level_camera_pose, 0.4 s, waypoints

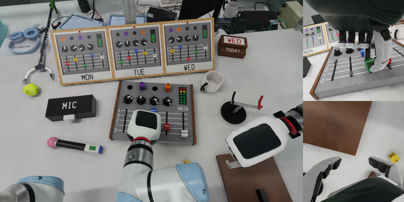R 307 629 89, 0 100 0, -93 0 -37, 51, tips 30 98 208, 31 162 208, 11 102 144, -14 105 142, -31 108 141. L -6 679 193, 0 100 0, -3 0 100, 25, tips -29 99 211, -31 138 211, -14 98 148, 10 103 143, 26 109 141. Camera 779, 0 89 46, 100 0 0
R577657272500600500407500463051t500500500i500500500m500500500r500500500l500500500 L499670298500600500497500600025t500500500i500500500m500500500r500500500l500500500

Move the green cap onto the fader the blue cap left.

R577657272500600500407500463053i500499500 L471670324501600502506498600010
